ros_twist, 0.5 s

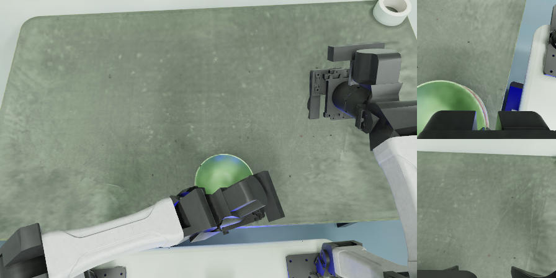R 334 -295 236, 71 2 -70, 3 -100 0, 73. L 135 -73 116, 22 -49 -84, -97 -23 -11, 1. Camera -2 -14 862, 40 -2 -92, -7 -100 -1

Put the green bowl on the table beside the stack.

right_twist: {linear: {x: 0.000, y: 0.000, z: 0.000}, angular: {x: 0.00, y: 0.00, z: 0.00}}
right_gripper: {position: 0.073}
left_twist: {linear: {x: -0.002, y: 0.008, z: 0.110}, angular: {x: -0.12, y: -0.04, z: -0.01}}
left_gripper: {position: 0.000}
